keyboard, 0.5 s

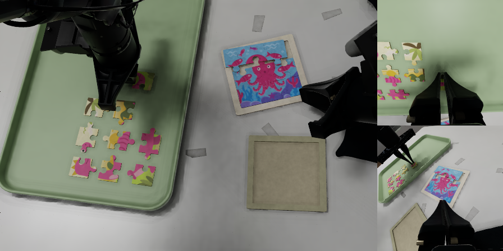R 75 675 306, -71 58 39, 66 37 65, 0. L -187 691 360, -3 100 1, 13 -1 99, 6. Camera 709, -13 92 37, 99 14 0

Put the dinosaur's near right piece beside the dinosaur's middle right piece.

R> r1 w1 L> z15
